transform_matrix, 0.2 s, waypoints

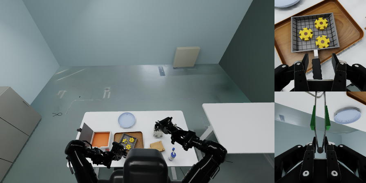R 483 -166 288, 72 30 -62, -43 90 -6, 21. L 310 143 118, 50 -25 -83, -47 -88 -1, 51. Camera -54 -2 1239, 69 1 -72, 0 -100 -2
right matrix: -0.540 -0.432 0.723 0.483 -0.314 0.900 0.303 -0.166 -0.781 -0.063 -0.621 0.288; gripper: 0.021
left matrix: 0.731 -0.466 0.499 0.310 -0.393 -0.885 -0.250 0.143 0.558 -0.014 -0.830 0.118; gripper: 0.051

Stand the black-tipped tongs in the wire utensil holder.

right matrix: -0.574 -0.382 0.724 0.490 -0.271 0.923 0.272 -0.175 -0.772 -0.040 -0.634 0.288; gripper: 0.000
left matrix: 0.752 -0.441 0.490 0.308 -0.377 -0.898 -0.228 0.143 0.541 -0.013 -0.841 0.115; gripper: 0.050
